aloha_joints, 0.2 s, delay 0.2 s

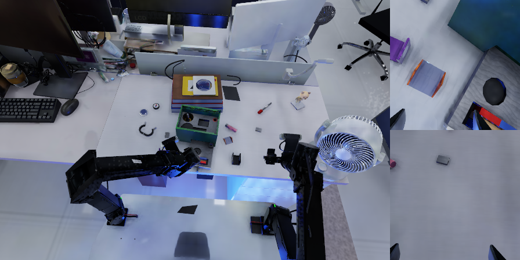R joints -14 42 38 -38 -10 -8, 252 -330 159, 71 0 -71, -1 -100 0, 71. L joints -59 87 51 -30 -34 -79, 244 74 75, 61 0 -80, 38 -88 28, 55. Camera -137 9 932, 52 1 -85, 5 -100 2
[-1.026, 1.516, 0.887, -0.522, -0.596, -1.387, 0.63, -0.242, 0.738, 0.657, -0.665, -0.179, -0.144, 0.81]

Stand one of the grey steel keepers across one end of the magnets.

[-0.803, 1.495, 0.954, -0.616, -0.353, -1.482, 0.60, -0.242, 0.738, 0.657, -0.665, -0.179, -0.144, 0.80]
